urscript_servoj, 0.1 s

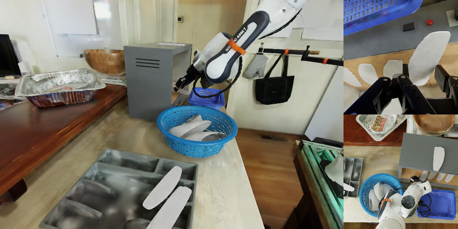R joints -15 25 0 -123 3 189 -4, 701 -189 136, 63 -17 -75, 24 97 -2, 39. Camera 403 608 401, 35 -83 -44, -92 -40 4
servoj([-0.2610, 0.4342, 0.0049, -2.1402, 0.0479, 3.3026, -0.0699])
rq_move(137)

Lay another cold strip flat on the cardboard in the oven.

servoj([-0.2686, 0.6000, 0.0298, -1.9530, 0.0533, 3.3733, -0.0574])
rq_move(170)
